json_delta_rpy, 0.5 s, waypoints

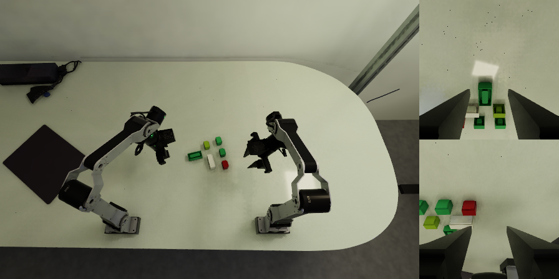R 228 -200 131, -12 47 -88, -97 -23 1, 48. L 278 131 119, 9 -24 -97, 96 28 2, 47. Camera -105 -32 943, 47 -2 -88, 0 -100 2

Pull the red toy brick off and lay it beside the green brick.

{"right": {"position": {"x": 0.5, "y": -0.8, "z": 2.0}, "rotation": {"roll": -0.2, "pitch": -0.3, "yaw": 0.2}, "grip": 0.56}, "left": {"position": {"x": -1.9, "y": -0.7, "z": 1.9}, "rotation": {"roll": -0.5, "pitch": -0.3, "yaw": -0.2}, "grip": 0.55}}
